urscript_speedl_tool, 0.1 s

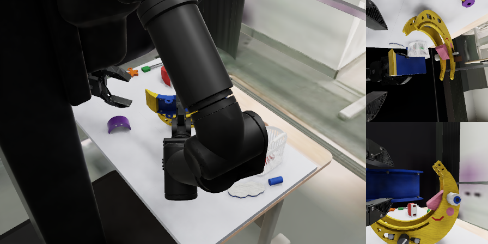R -5 734 876, -3 0 100, 1 100 0, 61. L -143 731 921, 95 12 -28, 8 -99 -14, 107. Camera 898, 0 68 73, 100 0 0

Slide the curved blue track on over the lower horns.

speedl(in_tool([0.000, 0.000, 0.000, 0.00, 0.00, 0.00]), a=5) # right
rq_move(208) # right
speedl(in_tool([-0.019, 0.009, 0.005, -0.18, 0.06, -0.12]), a=5) # left
rq_move(0) # left
